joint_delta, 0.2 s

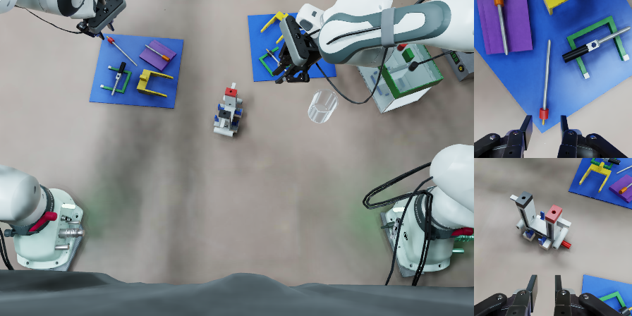R joints -37 20 77 -139 25 155 -92, 365 -120 167, -14 52 -84, 96 27 0, 24. L joints -13 19 0 -124 1 144 116, 553 406 92, 0 1 -100, -77 64 0, 37. Camera -172 1 1146, 29 0 -96, 1 -100 1

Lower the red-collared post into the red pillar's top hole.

R500500500500500500500501 L504544505533522519528501
